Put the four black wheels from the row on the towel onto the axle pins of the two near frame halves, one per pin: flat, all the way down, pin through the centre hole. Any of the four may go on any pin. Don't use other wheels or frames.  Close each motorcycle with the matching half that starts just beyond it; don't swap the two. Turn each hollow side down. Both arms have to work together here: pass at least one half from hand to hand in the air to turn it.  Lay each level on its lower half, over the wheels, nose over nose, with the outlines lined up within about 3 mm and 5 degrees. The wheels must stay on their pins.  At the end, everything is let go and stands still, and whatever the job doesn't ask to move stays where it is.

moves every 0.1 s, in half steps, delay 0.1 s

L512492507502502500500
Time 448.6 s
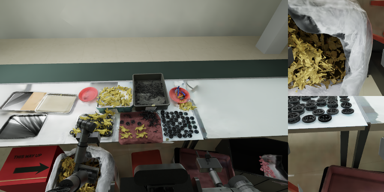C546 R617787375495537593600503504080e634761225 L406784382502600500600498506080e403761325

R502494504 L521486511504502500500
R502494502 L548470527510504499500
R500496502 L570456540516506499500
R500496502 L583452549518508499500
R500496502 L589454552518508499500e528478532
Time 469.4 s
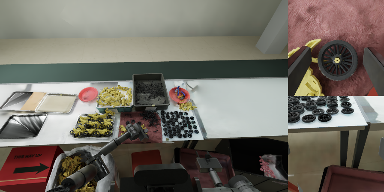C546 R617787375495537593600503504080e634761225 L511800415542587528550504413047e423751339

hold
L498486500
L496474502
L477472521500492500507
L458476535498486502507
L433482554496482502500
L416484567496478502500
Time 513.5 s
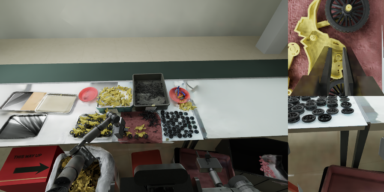C546 R617787375495537593600503504080e634761225 L466802416531595499496501400009e400735348

L502500494500490500500
L500500496500492500500
L500500496500492500500
L502500494500490500500
L500500496500494500500
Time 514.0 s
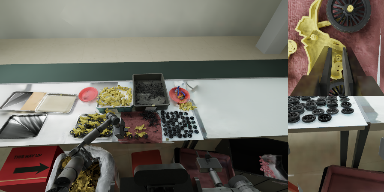C546 R617787375495537593600503504080e634761225 L466802415531595502504501400009e399737347

hold
hold
hold
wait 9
R484496503498498506460 L500498500
R468494504497498512460 L500494500
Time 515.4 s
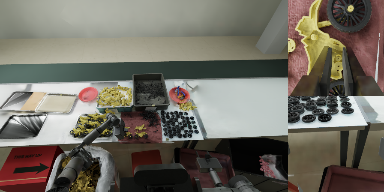C546 R617787375495537593600504504071e634761226 L466802414531595503505501400009e398737346

R431486512495494522466 L500482500
R401482516490492531483 L500470502
R386472521490490537493 L485462519502474496516
R382472521490490539500 L470456534504448494516
R382472521490492539500e421534549 L449474545506428492505
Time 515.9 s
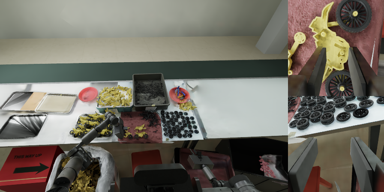C546 R595785378479542588595529508029e626768233 L464795416532595507520501402022e396738346

R380472521490492539500e413530549 L440488554509416491500
R378472520489490541500 L434502556507414488500
R378472520489490541500 L434510556507416488500e510550463
R380472521490490539500 L455518539504436492500e524544471
R378472520490490539500 L483524519502458494500
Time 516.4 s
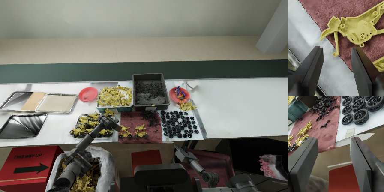C546 R564778382457540581578562511028e608774245 L447793432523591536582502443025e392746338

R378474520490490539500e431506544 L498526506502476496500
R379474518488490539500 L510530497500490498500
R379474518488490539500 L510522495
R379472518487490541500e467506546 L506512496
R383474517488490539500e483508547 L502504498
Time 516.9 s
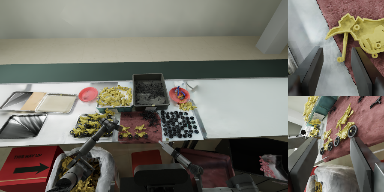C546 R533773387437529572549587508028e592776256 L447799433519590540590500457025e396752334

R389478517490490533500
R419484513492494526500
R445488507495496518500e508508529
R476494502498498508500e521510519
R494500502
